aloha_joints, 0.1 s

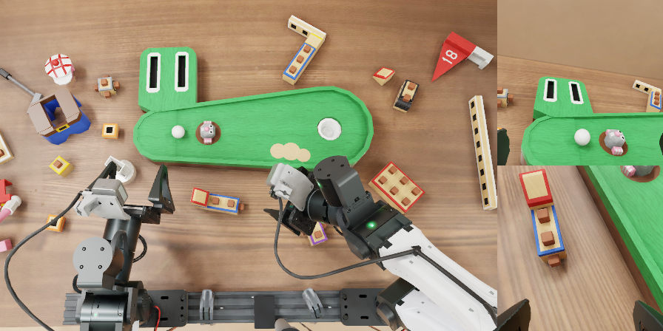R joints 35 66 27 -8 -21 -21, 208 -28 99, 31 67 -68, 90 -43 -1, 66. L joints -1 0 1 -5 8 -12, 241 225 182, 99 -14 -7, -12 -97 23, 99. Camera 32 22 907, 28 1 -96, -1 -100 -1
[-0.014, 0.001, 0.025, -0.095, 0.133, -0.214, 1.00, 0.612, 1.149, 0.470, -0.141, -0.373, -0.363, 0.67]

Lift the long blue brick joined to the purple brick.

[-0.014, 0.001, 0.025, -0.095, 0.133, -0.214, 1.00, 0.703, 1.335, 0.546, -0.055, -0.385, -0.398, 0.66]
